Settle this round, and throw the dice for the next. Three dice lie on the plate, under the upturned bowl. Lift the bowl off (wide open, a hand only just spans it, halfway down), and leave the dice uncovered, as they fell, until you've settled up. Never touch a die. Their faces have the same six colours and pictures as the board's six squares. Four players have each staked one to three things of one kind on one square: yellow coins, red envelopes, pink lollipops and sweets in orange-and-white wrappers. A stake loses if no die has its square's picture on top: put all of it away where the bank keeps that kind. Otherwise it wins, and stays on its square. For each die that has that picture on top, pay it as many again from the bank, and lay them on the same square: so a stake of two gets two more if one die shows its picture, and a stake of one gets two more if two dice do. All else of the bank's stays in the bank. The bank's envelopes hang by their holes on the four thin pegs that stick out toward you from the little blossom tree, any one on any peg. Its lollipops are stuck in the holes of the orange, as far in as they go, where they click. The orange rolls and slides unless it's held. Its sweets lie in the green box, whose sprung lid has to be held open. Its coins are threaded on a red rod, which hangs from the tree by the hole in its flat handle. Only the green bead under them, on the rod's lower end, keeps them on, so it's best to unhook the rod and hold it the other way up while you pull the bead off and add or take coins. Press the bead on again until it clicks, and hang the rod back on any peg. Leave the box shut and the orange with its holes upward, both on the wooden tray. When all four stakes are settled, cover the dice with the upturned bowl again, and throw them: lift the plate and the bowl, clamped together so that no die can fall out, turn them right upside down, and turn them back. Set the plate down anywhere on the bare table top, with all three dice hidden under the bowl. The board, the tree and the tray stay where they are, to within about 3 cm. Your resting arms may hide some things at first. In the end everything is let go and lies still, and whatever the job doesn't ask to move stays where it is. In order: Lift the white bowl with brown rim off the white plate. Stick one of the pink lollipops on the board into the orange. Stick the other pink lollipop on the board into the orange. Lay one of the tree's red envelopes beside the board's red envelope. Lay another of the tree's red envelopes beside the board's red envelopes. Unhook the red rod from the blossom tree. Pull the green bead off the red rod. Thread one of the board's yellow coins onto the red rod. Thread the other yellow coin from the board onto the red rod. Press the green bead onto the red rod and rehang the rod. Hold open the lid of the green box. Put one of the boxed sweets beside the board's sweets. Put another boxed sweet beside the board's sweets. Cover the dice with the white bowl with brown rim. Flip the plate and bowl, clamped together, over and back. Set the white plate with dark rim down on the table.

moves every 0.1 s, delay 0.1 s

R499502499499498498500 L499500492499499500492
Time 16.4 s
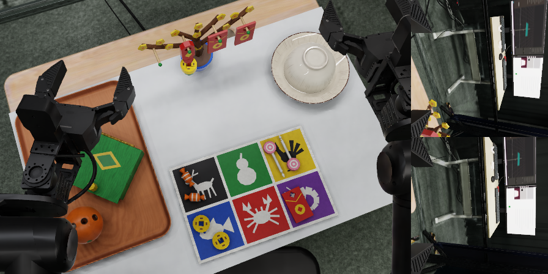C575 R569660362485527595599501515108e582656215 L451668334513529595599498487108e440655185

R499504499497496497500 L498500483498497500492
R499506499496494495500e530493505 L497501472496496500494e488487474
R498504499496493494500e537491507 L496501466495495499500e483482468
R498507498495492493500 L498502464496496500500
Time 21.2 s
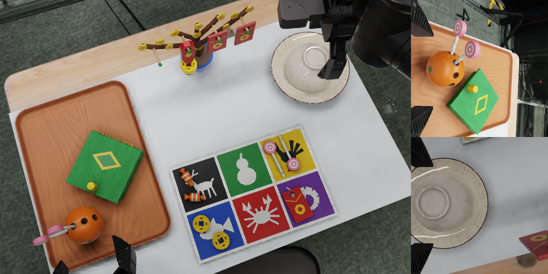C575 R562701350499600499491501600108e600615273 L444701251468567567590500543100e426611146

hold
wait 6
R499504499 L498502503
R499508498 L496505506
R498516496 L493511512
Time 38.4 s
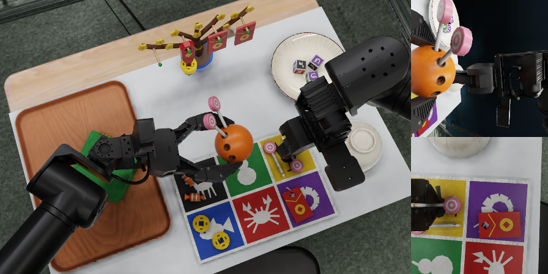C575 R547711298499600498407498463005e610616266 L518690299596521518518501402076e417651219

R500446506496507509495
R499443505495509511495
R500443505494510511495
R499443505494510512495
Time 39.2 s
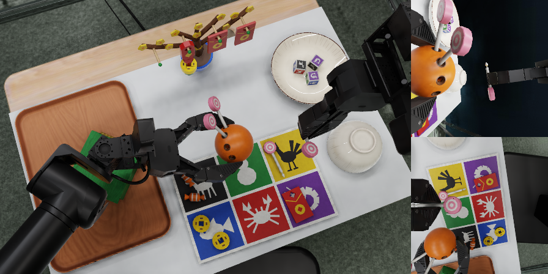C575 R545669298466592482407464492005e624602261 L518690299596521518518501402076e417651219

R486464492494510511495
R478479486495509510495
R480489484496505507495
R480495484496505506495
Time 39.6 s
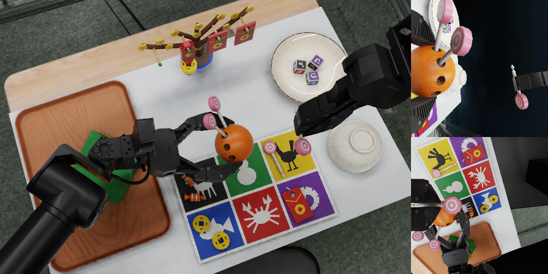C575 R538656294450584479414450510005e629599256 L518690299596521518518501402076e417651219

R472497481496506508495e505509488
R471499477495505508495e505511488
R483501486497503504495
R484501487498503504495
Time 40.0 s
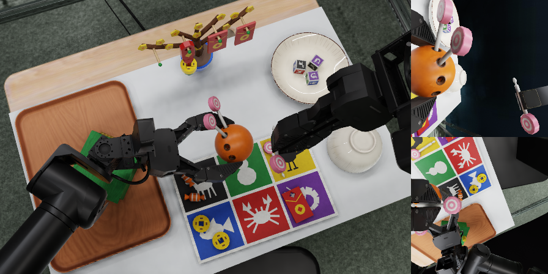C575 R528655287440577478420443520005e631601252 L518690299596521518518501402076e417651219

R475499483497505507495
R471501477496506507495
R484502485498503503495
R485508485497503505495
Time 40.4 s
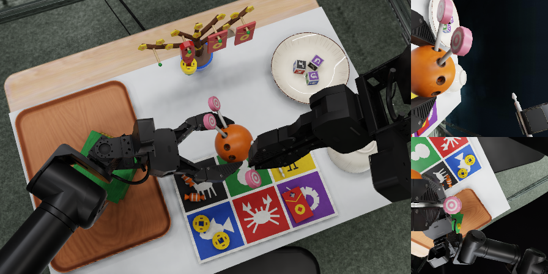C575 R519655280432570479427438529005e632603249 L518690299596521518518501402076e417651219

R478513485495507509495
R483514483495505506495
R492522490496505505495
R495528496496506507495
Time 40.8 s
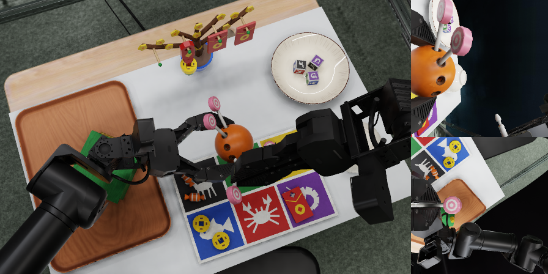C575 R511660276423561482438432539005e633606246 L518690299596521518518501402076e417651219

R498532495495505506495
R498521497497503504495
R500516500498502502495
R500515503499502502495
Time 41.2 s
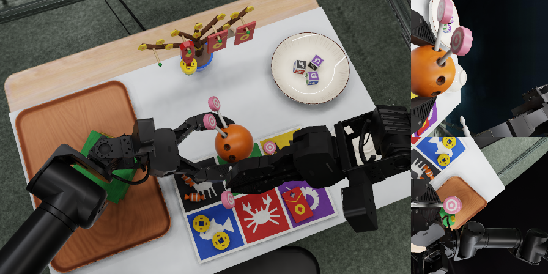C575 R511669275418554483445431547005e632611244 L518690299596521518518501402076e417651219

R500515503499502502495
R500512502499501502495
R500510502
R500509502500501501495
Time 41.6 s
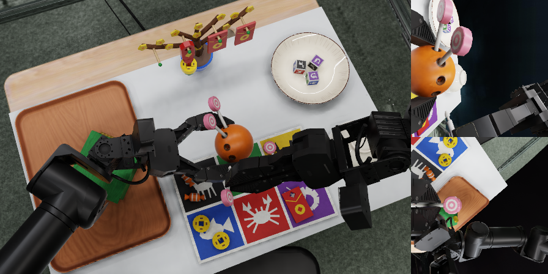C575 R511674276416552484448430550005e631613244 L518690299596521518518501402076e417651219

R500505501e498507497
R501505502
R500504505
R501505506
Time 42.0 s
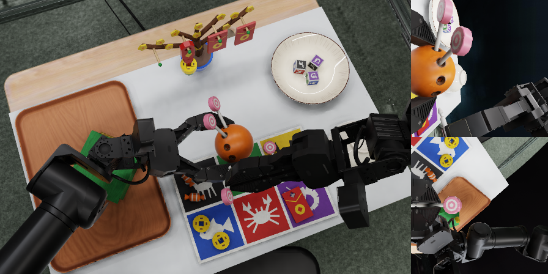C575 R511676277415551485449430551005e630615244 L518690299596521518518501402076e417651219

R500503504
R500501503
hold
hold
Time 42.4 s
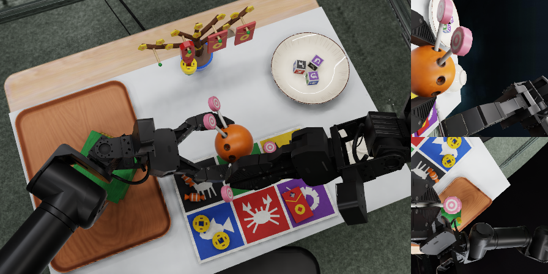C575 R511677278415551485449430551005e629616245 L518690299596521518518501402076e417651219

hold
hold
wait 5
R501501501
R502502504
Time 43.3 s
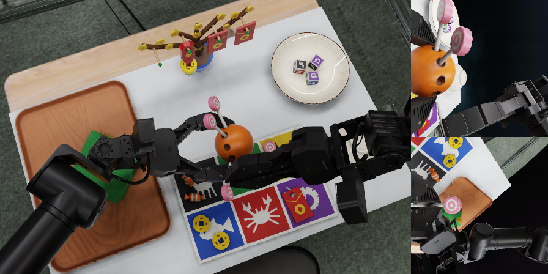C575 R511677279415551485449430550005e629616245 L518690299596521518518501402076e417651219

R502503506
R502504507
R503504508
R503505509
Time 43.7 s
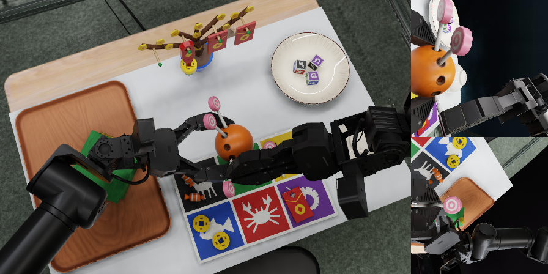C575 R512679281415551485449430550005e628617246 L518690299596521518518501402076e417651219

R502505510
R501505509
R501505508
R501503506
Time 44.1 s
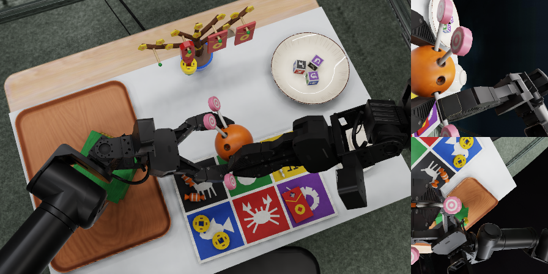C575 R513680284415551484449430549005e626618248 L518690299596522518518501402076e417651219

R502504507
R502504508
R502504507
R502503506
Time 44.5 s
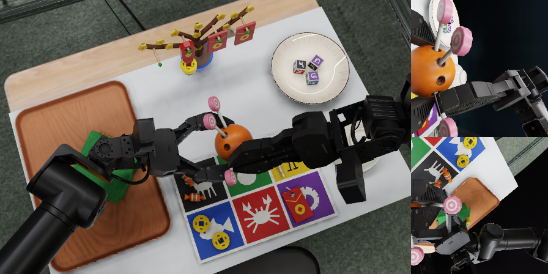C575 R513681286415551484449430549005e624619249 L518690299596522518518501402076e417651219

R502504506
R502503506
R502503506 L501498499
R503503506 L501498499
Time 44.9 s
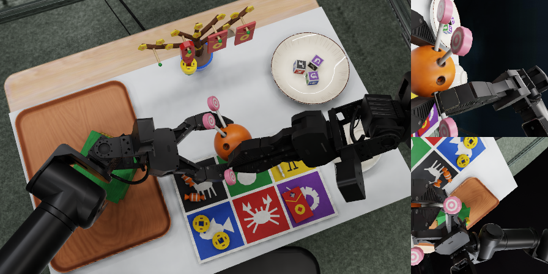C575 R513682286415550484449429549005e624619250 L518690299596522518519500402076e417651219

R503503505 L501498499
R503502505 L501498499
R503502505 L501498499
R503503505 L501498499
R502503506
R503503506
R503503506
R503503506
R503503506
R503503506
R502502505499502500514
R502502504499502500511
R507497503499502499508
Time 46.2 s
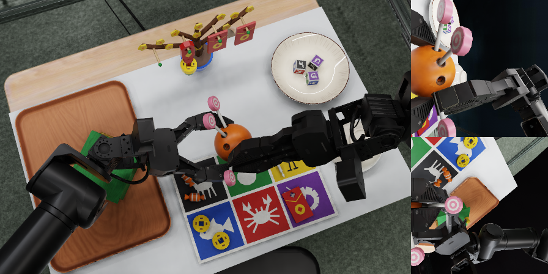C575 R513681286415550483449429549013e624619249 L518689299596521518518501402076e417651219

R513493503
R521490506498505498507 L499502501
R526488508497508498507 L498503502
R522493507494512496505 L498503502
